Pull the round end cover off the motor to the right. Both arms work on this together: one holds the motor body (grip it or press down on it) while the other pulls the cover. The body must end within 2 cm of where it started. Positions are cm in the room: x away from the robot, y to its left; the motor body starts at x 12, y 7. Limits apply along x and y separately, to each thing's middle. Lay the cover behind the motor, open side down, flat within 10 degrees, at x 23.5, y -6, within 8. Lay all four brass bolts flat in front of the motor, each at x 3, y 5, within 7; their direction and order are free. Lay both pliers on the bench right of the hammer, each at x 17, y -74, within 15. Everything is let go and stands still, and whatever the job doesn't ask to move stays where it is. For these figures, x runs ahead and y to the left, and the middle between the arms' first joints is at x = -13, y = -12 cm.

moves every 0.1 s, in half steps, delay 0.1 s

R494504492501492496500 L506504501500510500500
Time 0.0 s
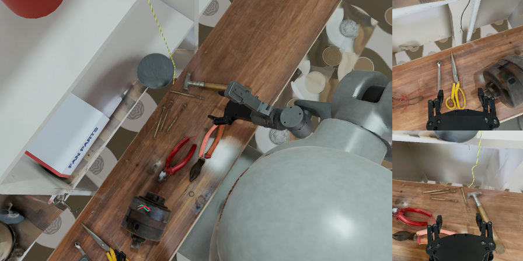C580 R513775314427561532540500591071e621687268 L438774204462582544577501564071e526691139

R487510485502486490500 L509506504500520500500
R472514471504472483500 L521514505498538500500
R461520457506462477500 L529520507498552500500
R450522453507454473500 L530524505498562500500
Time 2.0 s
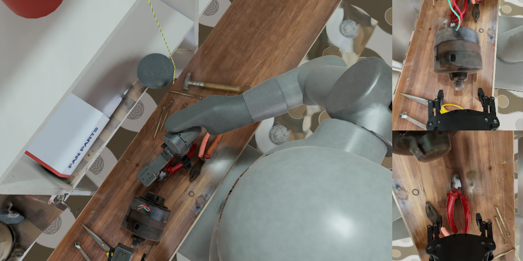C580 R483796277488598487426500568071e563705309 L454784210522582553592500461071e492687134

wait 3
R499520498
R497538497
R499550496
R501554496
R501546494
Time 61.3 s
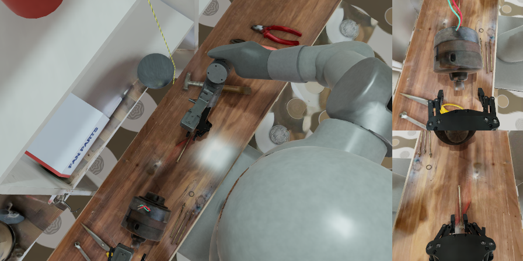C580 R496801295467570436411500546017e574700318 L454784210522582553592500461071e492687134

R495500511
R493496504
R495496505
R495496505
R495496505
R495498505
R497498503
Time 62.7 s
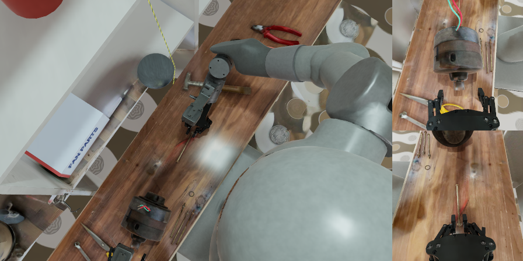C580 R495803296466569437412500547010e570701317 L454784210522582553592500461071e492687134

R496534491
R496528491
R496522491
R497512495
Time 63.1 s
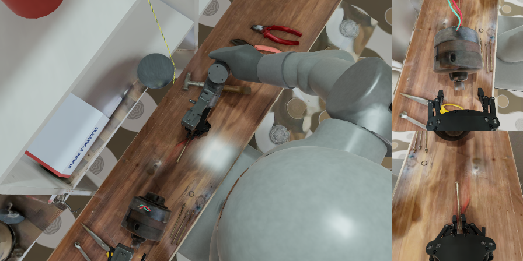C580 R494809295466569437412500548009e565703314 L454784210522582553592500461071e492687134

R499504498
R498500500500500500490
R499500498500500500490
hold
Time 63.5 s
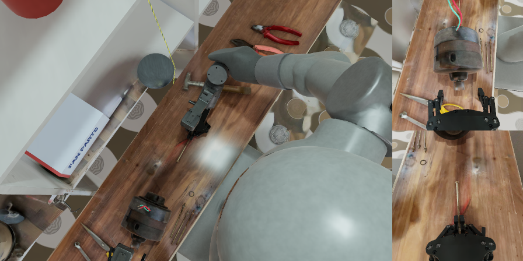C580 R494810294466569437412500548003e564703314 L454784210522582553592500461071e492687134

hold
hold
R505482505
R509464513
R512460517
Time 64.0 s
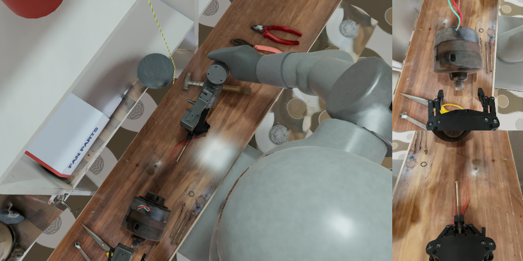C580 R494807295466569437412500548003e566702315 L454784210522582553592500461071e492687134

R511460515
R506476508
R505494503
R503500497
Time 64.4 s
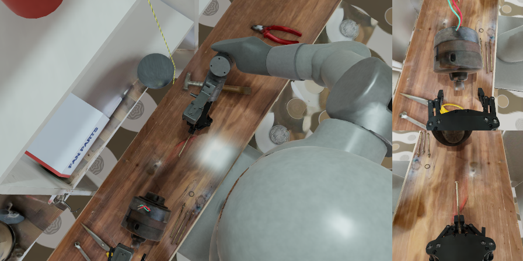C580 R496801298466570437412500548003e573700318 L454784210522582553592500461071e492687134

hold
hold
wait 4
R502500482500498500497
R505500462500496500497
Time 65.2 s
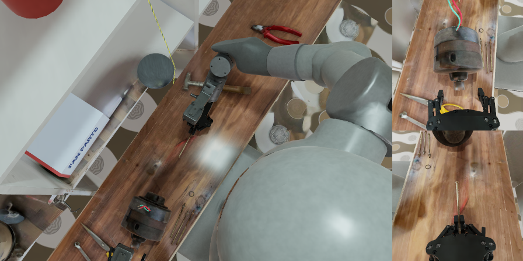C580 R496801296466569437412500548004e574700317 L454784210522582553592500461071e492687134

R509502422500492500497
R512502392500490500497
R510500367498486500497
R509500356498484500497
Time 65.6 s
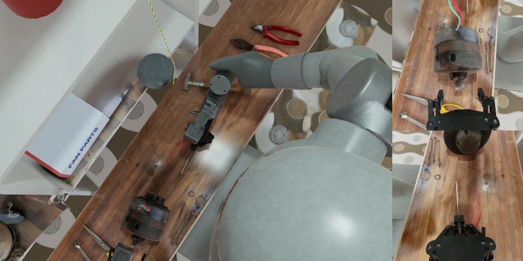C580 R497801278470570435409500542004e576702313 L454784210522582553592500461071e492687134

R489500368498486501497
R473502384498488501497
R452512393500494500497
R441522397
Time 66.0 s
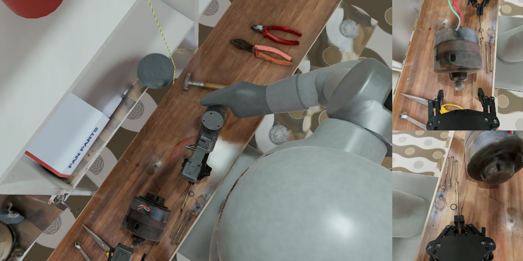C580 R494802256475570433407500535004e573706306 L454784210522582553592500461071e492687134

R452522420
R468522447
R480524474
R485524484
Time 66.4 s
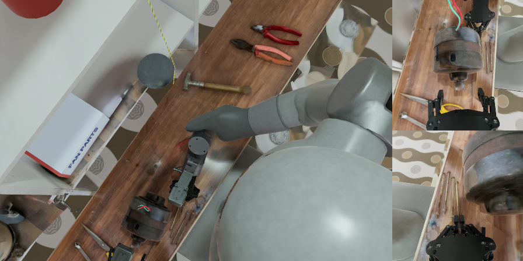C580 R485808240475569433406501535004e563709297 L454784210522582553592500461071e492687134

R493514496500498502514
R496504499500498500506
hold
hold
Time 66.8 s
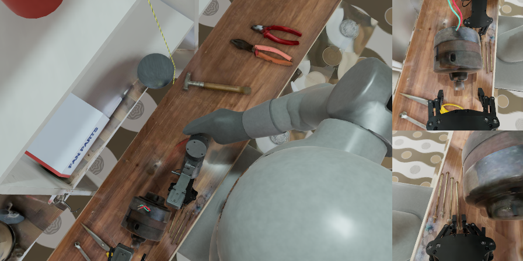C580 R485809240475569432406500535010e560709295 L454784210522582553592500461071e492687134

hold
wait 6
R503484511
R509466523
R520460552
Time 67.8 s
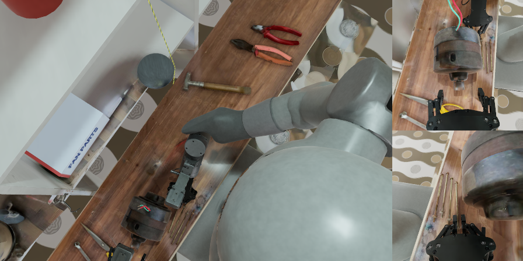C580 R485806242476570433406500534008e563709298 L454784210522582553592500461071e492687134

R531462576
R516462562496502509540
R496456532492504517540
R457450514491504520540
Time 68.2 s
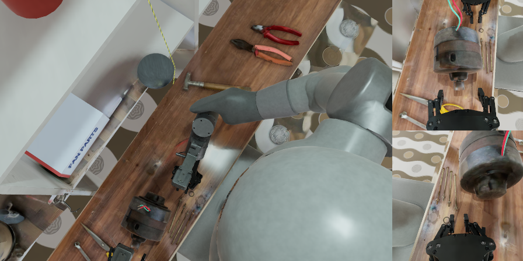C580 R488799253472567431406497535030e569707305 L454784210522582553592500461071e492687134

R427448511488506522531
R427456511491506518519
R447474514495504513508
R473488510497502505500
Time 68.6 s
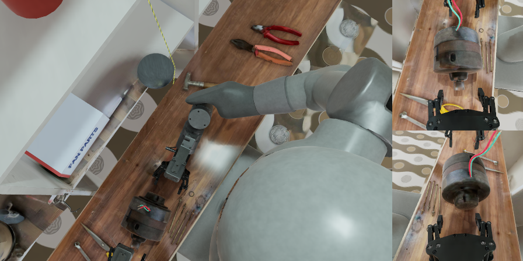C580 R476789255462557427408487538069e568706306 L454784210522582553592500461071e492687134

R488496505
R497498503
hold
hold
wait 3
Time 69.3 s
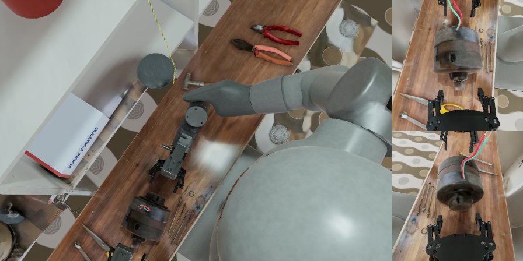C580 R474789255461557427409487538069e566707306 L454784210522582553592500461071e492688135

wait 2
R489510485 L503518511
R479520470 L507534522
R472526454500496502500 L514548536
R471530452 L512554542500498500500
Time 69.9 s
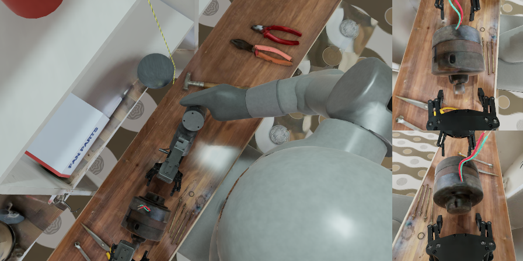C580 R470792251461556427409486538069e561707303 L455790213522582552592500461071e492691138

R477528459 L512544536
R485522468 L508532527
R494514482500500498460 L503518513502500500460
R498504491500500500460 L502506507502500500460
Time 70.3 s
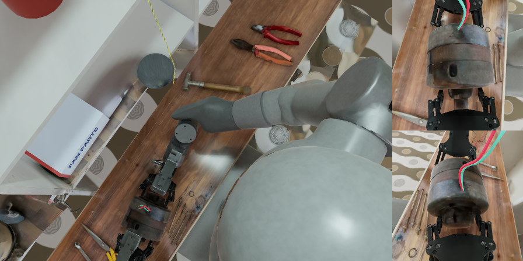C580 R467796245461556427409486538064e555708298 L457797218522582553592500462065e492696143

R500502498502498500460 L500500500500498500460
R502502499502498500460 L500500500500500500460
R502502499500500500460 L500500500500500500460
L500500502500500500460
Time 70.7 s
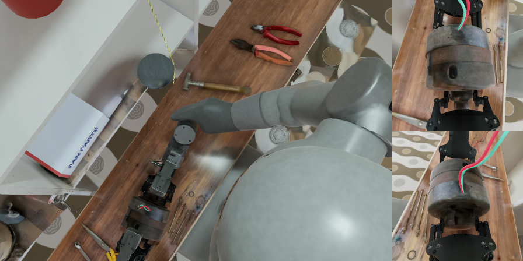C580 R466796244461557427408486538058e554708298 L457797218522582553593500462048e492696144

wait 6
R506502510
R511502521
R518502544
R523500559
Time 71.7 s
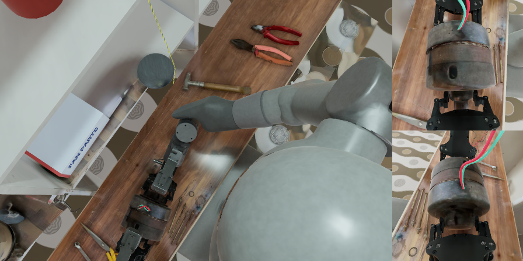C580 R468796248461556427408486538058e555708299 L457797218522582553592500462048e492696144

R523500559
R520500552
R511500530
R501500511
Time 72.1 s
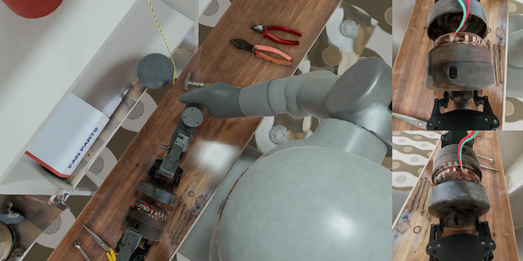C580 R472796257461556427409486538058e558707303 L457797218522582553592500462048e492696144

hold
hold
R498494508510494500490
R497488514518490502490
R495474521530484505490
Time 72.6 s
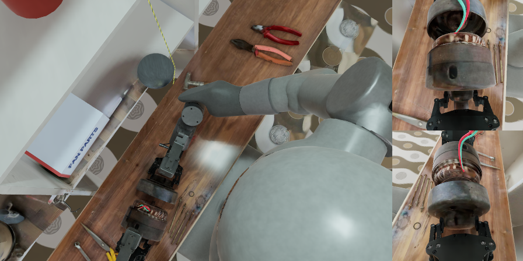C580 R472796259463561430407484534058e560706306 L457797218522582553592500462048e492696144

R489464526542478506490
R486460525549474510490 L500500500500500500519
R478456523552470513490 L500500500500500500519
R479464518553468511490 L500500500500500500517
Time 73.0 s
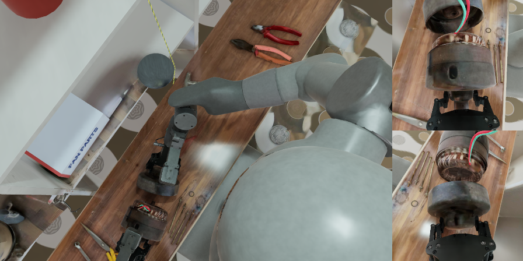C580 R472792265471580447404474513058e562704312 L457797218522582553592500462055e492696144

R478472515555470511490 L502500499500500500505
R479480509555470509490
R479486503553470509490
R477494501553468511490 L499488489
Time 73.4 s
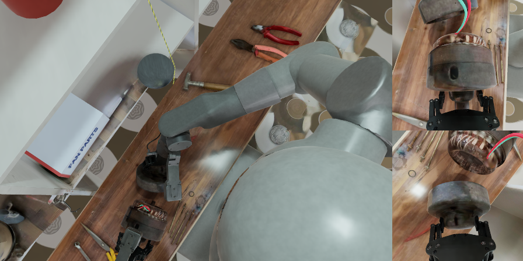C580 R469789270474595483407471476058e555701314 L457797219522582553592500462066e492695143

R480502499555468509490 L495474480
R480506497555470509490 L486454466
R479510495553470509490 L484440457
R483514496550472506490 L485450461
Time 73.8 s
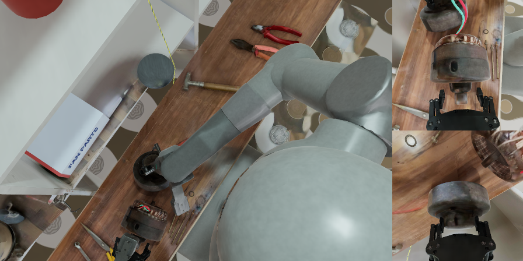C580 R466791271470594513416480450058e546701310 L455790215522582554593500462066e492692139

R482514498546474505490 L491466471
R484512498533482506490 L498482485
R488510497523488506490 L499494494
R492510500518490502490
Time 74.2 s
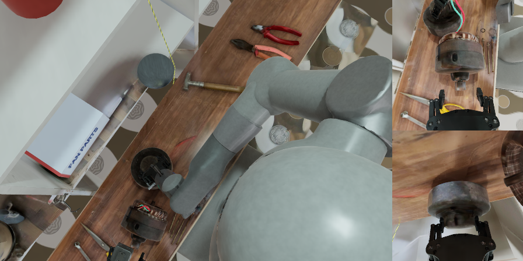C580 R464794271463586534426494434058e538702301 L453784210521582553593500462066e492687135

R494512499514492501490
R494516499510494502490
R497522497506496501490
R499514498504498501514
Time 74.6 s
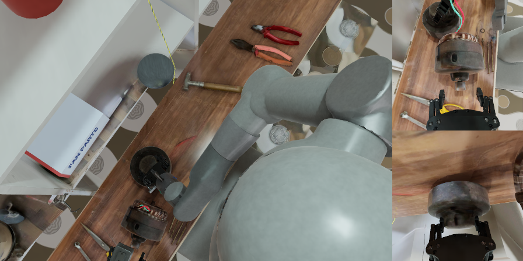C580 R463798272460582540429500430058e536702297 L454784210522582553592500462066e492687135

R499502498502500500512
R497498497500500502510
hold
hold
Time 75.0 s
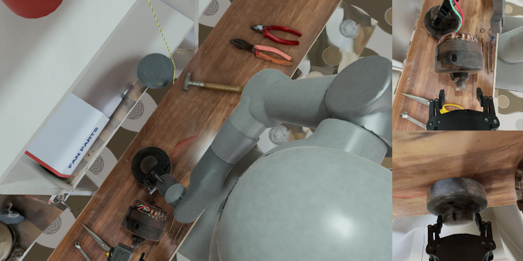C580 R462799271459582540429500430069e536702296 L454784210522582553592500462066e492687135

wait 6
R506484493
R511470488
R514450483
R517434480
